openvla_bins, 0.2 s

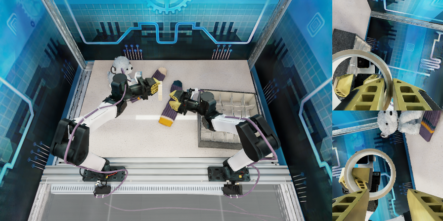R 26 -57 894, -90 -32 28, 0 66 76, 48. L -38 -123 853, 90 -31 30, 2 -66 -75, 9. Camera 956, 0 -50 -87

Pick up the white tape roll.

128 128 128 128 128 128 133 128 128 128 128 128 128 0
